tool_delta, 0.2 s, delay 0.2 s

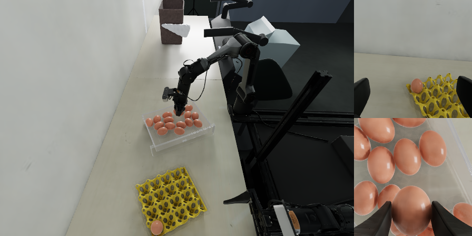R 10 630 613, -13 99 1, 12 1 99, 42. L 149 512 83, -99 12 -3, -4 -5 100, 98. Camera 736, 0 75 67, 100 0 0

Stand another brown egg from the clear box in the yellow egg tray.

R502501496500503500493
